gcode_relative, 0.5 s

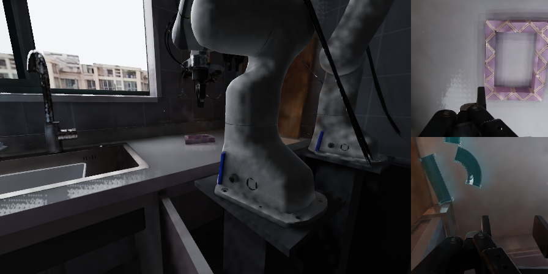R 460 -148 363, 0 0 -100, 14 99 0, 44. L 443 76 172, 4 -2 -100, -91 42 -4, 60. Camera -251 521 183, 81 -55 -19, -56 -83 0

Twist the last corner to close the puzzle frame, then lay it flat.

M2
